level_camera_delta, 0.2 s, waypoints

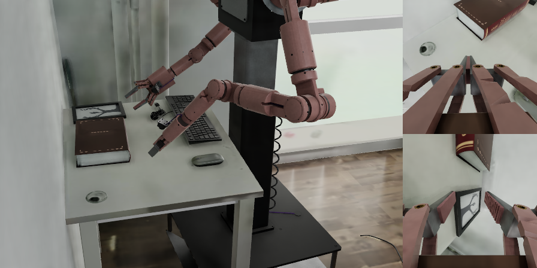R -280 798 1854, -80 49 -35, -48 -87 -13, 54. L -151 764 1378, -58 76 30, 46 0 89, 0. Base. Head 0 52. Camera 867, 0 45 89, 100 0 0

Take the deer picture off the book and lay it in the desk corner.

R503488500499501500511 L500500500500500500500 B500500500 E500499
